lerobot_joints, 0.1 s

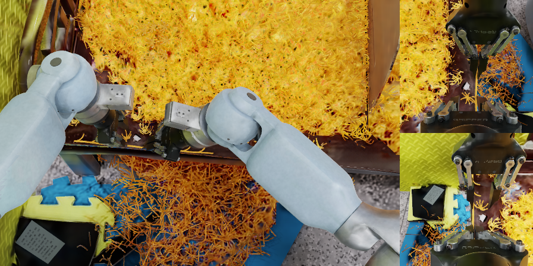R joints -30 80 -13 74 -16 -38 -52, 490 108 10, 15 56 -82, 97 -26 0, 4. L joints -1 -57 48 -66 4 15 68, 516 145 17, -5 -21 -98, -97 25 0, 32. Camera 114 58 1286, 29 -5 -96, -17 -99 0
{"right_j1.pos": -30.4, "right_j2.pos": 80.1, "right_j3.pos": -12.8, "right_j4.pos": 74.0, "right_j5.pos": -16.0, "right_j6.pos": -38.0, "right_j7.pos": -52.0, "right_grip.pos": 4, "left_j1.pos": -0.8, "left_j2.pos": -57.1, "left_j3.pos": 48.3, "left_j4.pos": -65.8, "left_j5.pos": 4.3, "left_j6.pos": 14.5, "left_j7.pos": 68.2, "left_grip.pos": 31}

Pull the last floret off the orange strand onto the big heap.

{"right_j1.pos": -30.3, "right_j2.pos": 80.2, "right_j3.pos": -12.8, "right_j4.pos": 73.9, "right_j5.pos": -16.0, "right_j6.pos": -37.9, "right_j7.pos": -52.0, "right_grip.pos": 0, "left_j1.pos": -0.9, "left_j2.pos": -57.2, "left_j3.pos": 48.3, "left_j4.pos": -65.6, "left_j5.pos": 4.3, "left_j6.pos": 14.5, "left_j7.pos": 68.3, "left_grip.pos": 0}
